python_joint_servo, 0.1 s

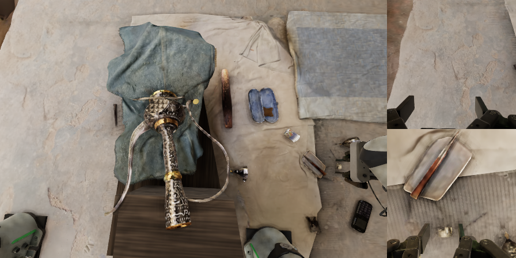R joints -12 13 -27 -151 18 162 -137, 306 -756 23, 0 1 -100, 99 -15 0, 44. L joints 4 -64 7 -162 2 125 7, 345 528 381, 46 -1 -89, 0 -100 1, 88. Camera 297 -196 685, 20 3 -98, 5 -100 -2
right.servo_j([-0.217, 0.231, -0.468, -2.635, 0.320, 2.821, -2.399])
right.gripper.move(0.044)
left.servo_j([0.065, -1.121, 0.115, -2.835, 0.039, 2.174, 0.115])
left.gripper.move(0.088)

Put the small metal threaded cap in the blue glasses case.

right.servo_j([-0.225, 0.251, -0.456, -2.631, 0.333, 2.851, -2.408])
